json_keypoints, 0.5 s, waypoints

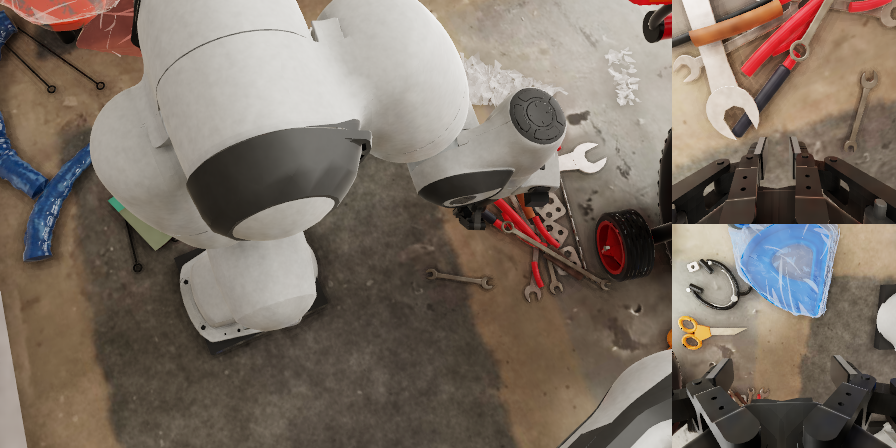R 326 -211 320, -1 -2 -100, -100 0 1, 85. L 315 181 86, -7 2 -100, -41 -91 1, 21. Camera 16 -5 1072, 10 23 -97, 92 -40 0
{"right": {"points": [327.8, -209.1, 440.2, 378.6, -210.9, 319.5, 273.7, -211.1, 320.9]}, "left": {"points": [323.0, 178.9, 205.5, 306.3, 162.5, 86.0, 323.0, 200.1, 85.6]}}

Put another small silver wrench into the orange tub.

{"left": {"points": [275.7, 80.9, 182.7, 264.3, 64.0, 62.7, 286.4, 98.6, 62.7]}}
